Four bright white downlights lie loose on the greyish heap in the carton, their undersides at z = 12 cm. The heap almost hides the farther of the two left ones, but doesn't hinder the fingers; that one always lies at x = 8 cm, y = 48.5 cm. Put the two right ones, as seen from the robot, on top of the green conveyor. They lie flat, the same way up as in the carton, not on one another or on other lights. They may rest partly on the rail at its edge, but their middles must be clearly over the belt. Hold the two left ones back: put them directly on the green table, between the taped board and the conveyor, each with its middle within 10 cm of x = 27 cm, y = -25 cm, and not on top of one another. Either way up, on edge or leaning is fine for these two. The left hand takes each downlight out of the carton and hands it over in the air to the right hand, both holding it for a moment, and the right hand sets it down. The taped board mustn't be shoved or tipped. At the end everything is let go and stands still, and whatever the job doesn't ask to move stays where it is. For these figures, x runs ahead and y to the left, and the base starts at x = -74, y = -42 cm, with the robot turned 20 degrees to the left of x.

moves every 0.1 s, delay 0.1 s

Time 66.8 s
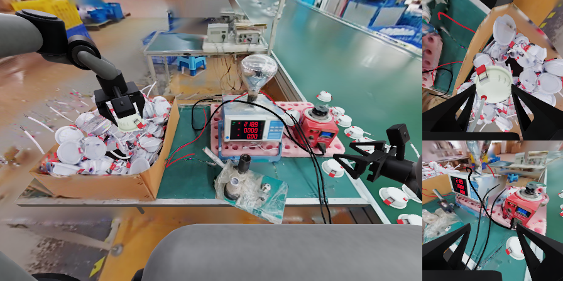C545 R598596333447532578584504555089e618513246 L443581347500600499413500451068e425507270

R480490497502493501500 L537499496500510500490e500501503
R479491497503492501500 L537499496500509500490
R479492498503493502500 L535502494499509500490
R479493499502493502500 L536502493500510500490
R478493499502493502500 L537501494500511501490
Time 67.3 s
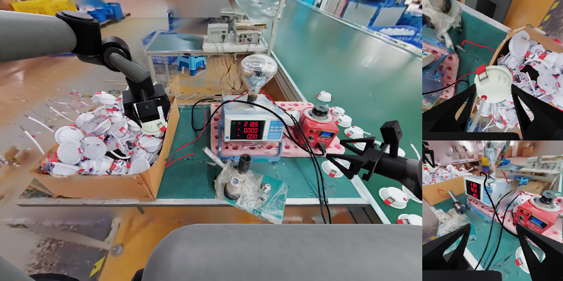C545 R589594331437529572576504565089e618512246 L461582345501600499406501466068e426507272

R477493500503493502500 L537499495501511501490
R476494500503492502500 L537499496501510500490
R476494500502492502500 L537500495500510500490
R477494500502493502500 L536501495500510501490
R477495499502493502500 L538500495500511501490
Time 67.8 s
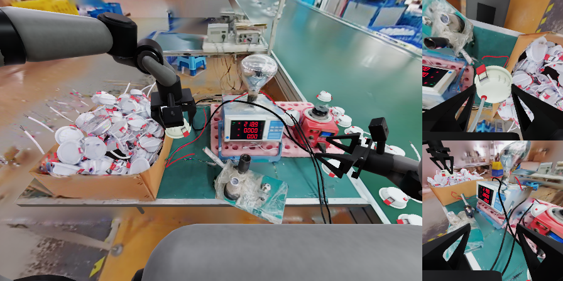C545 R578591331428525565567503574089e619514246 L480582342501600499401501483068e430507277

R476495499502493502500 L537500495500511501490
R476495499502493502500 L536500495500510500490
R477495499502492502500 L537500495501510500490
R477495500502492502500 L537499495501510501490
R477495500502493502500 L537500494500511501490
